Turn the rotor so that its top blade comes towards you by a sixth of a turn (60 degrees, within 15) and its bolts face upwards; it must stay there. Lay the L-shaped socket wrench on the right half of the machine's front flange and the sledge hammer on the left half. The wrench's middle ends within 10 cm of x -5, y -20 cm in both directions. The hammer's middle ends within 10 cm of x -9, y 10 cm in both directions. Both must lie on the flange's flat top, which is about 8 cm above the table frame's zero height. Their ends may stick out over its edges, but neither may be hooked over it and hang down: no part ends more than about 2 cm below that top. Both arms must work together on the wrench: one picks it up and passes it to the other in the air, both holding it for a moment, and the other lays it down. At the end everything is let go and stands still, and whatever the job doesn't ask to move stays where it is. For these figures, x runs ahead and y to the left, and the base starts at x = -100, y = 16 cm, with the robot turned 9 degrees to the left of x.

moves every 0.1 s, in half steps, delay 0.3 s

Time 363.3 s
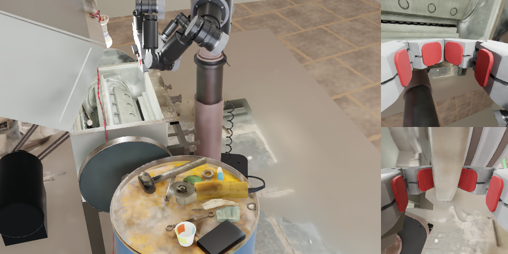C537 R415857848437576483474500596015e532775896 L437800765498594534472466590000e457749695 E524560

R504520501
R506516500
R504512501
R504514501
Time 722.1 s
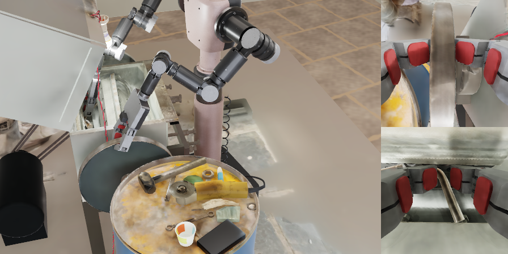C537 R355872768470595496476496597018e425753814 L417820637453587489475499597012e516763656 E490560

L501500496
R502496501 L499498496
L502498494
L501500496
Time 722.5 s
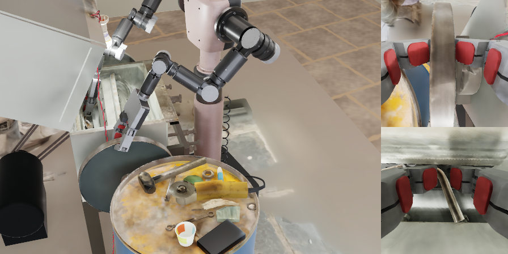C537 R355872767469595496476496597018e424754815 L417820637453587489475499597012e516763656 E490560

L499500496
L502500494
L501498496
L501498496
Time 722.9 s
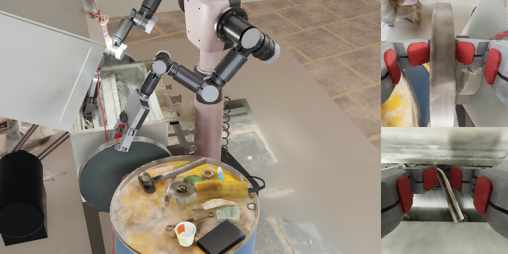C537 R355871768469595496476496597018e424755817 L417820637453587489475499597012e516763656 E490560

L501498496
L499500496
R498500499 L500500494
L502498494
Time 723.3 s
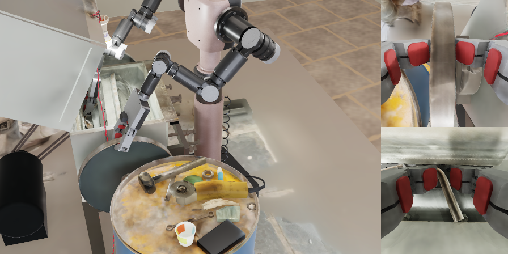C537 R355871768469595496476496597018e424756817 L417820637453587489475499597011e516763656 E490560

L501498496
R497500501 L499498496
L499500496
L501500496
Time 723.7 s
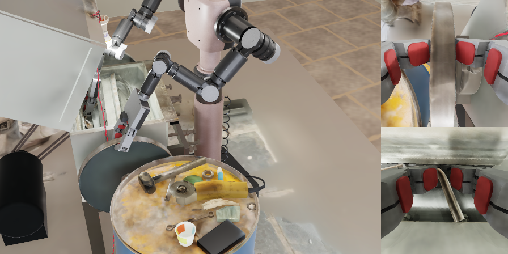C537 R355872767469595496476496597018e424755816 L417820637453587489475499597011e516763656 E490560

hold
hold
hold
hold
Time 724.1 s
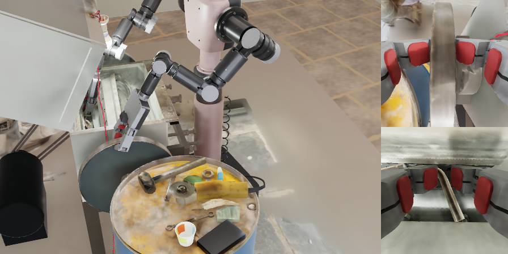C537 R355872767470595496476496597018e424755816 L417820637453587488475499597011e516763656 E490560

hold
R500498500
hold
R500498500
R498496499
hold
R500496500
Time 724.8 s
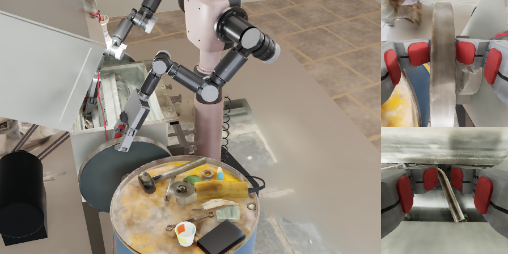C537 R355872767470595496476497597018e424755816 L417820637453587488475499597011e516764657 E490560

hold
hold
hold
hold
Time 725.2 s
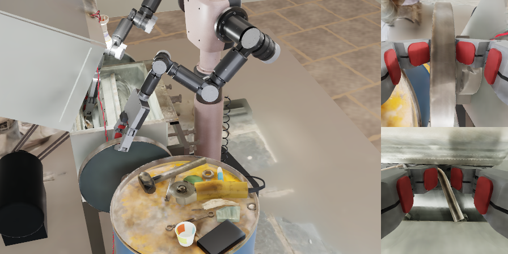C537 R355871767470595496476496597018e424755816 L417820637453587488475499597011e516764657 E490560

hold
R501500498499500504500
Re499536527
R500502500499500504500
R501500504
